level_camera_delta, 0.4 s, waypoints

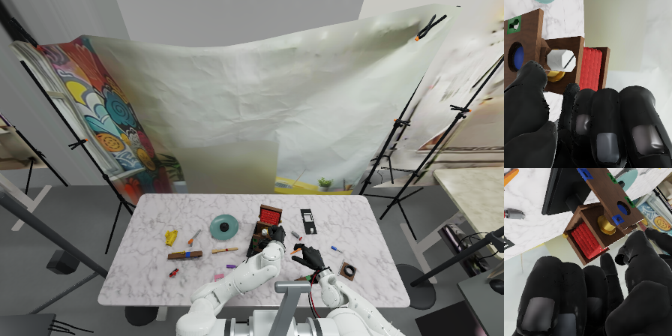R 213 1077 451, -94 19 29, -29 1 -96, 26, tips 18 -136 208, 30 -156 193, 12 -122 113, 25 -126 115, 25 -115 98. L 91 1064 541, -49 79 37, 56 -4 83, 36, tips -18 144 192, -7 181 197, -9 130 109, -4 127 98, 8 126 85. Camera 1320, 0 73 69, 100 -1 0

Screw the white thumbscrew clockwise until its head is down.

R500499500501500500502t500500500i500501499l500500500 L509494505495469492503t500500500i500500500
